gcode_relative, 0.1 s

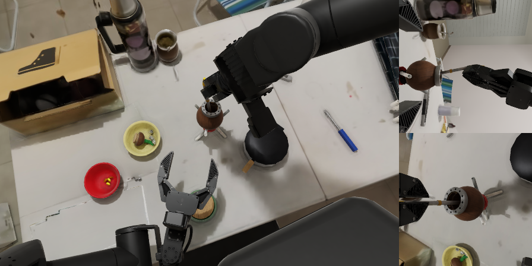R 454 -58 245, 37 10 -92, -26 97 0, 7. L 335 23 182, 87 -50 0, -50 -87 0, 100. Camera 166 63 862, 30 -10 -95, -32 -95 0

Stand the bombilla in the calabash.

T1 G91 G1 X-0.1 Y0.4 Z-2.5 A0.0 B0.0 C0.0 S0.0
T2 G91 G1 X0.0 Y0.0 Z0.0 A0.0 B0.0 C0.0 S99.6
